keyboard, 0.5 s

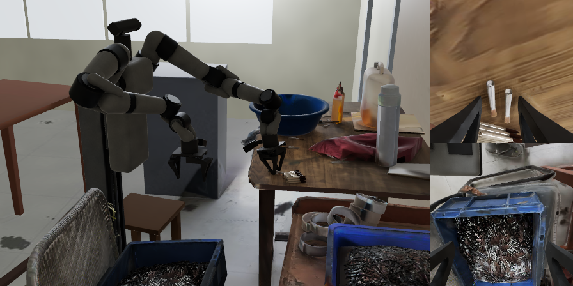R -78 679 1535, 4 100 -1, 95 -4 -31, 89. L 217 706 1655, 20 97 -13, 58 -1 82, 36. Camera 719, 0 34 94, 100 0 0

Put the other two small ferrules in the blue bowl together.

L> r1 s1 x36
